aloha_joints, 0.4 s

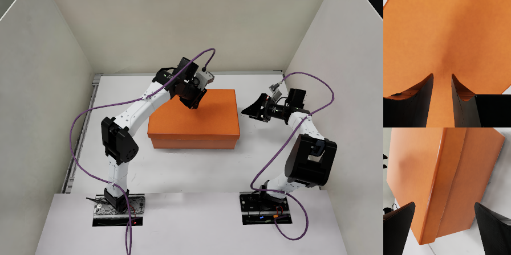R joints -17 90 59 -20 -60 9, 358 -258 161, 56 74 -38, 25 -59 -77, 84. L joints -39 116 120 -58 9 11, 378 -17 207, 35 -49 -80, -80 -61 2, 25. Camera -165 4 933, 51 -1 -86, -2 -100 0
[-0.683, 2.031, 2.099, -1.004, 0.149, 0.199, 0.29, -0.295, 1.573, 1.022, -0.347, -1.042, 0.162, 0.99]

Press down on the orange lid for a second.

[-0.688, 1.997, 1.928, -0.866, 0.095, 0.165, 0.29, -0.287, 1.580, 1.026, -0.346, -1.016, 0.159, 0.99]
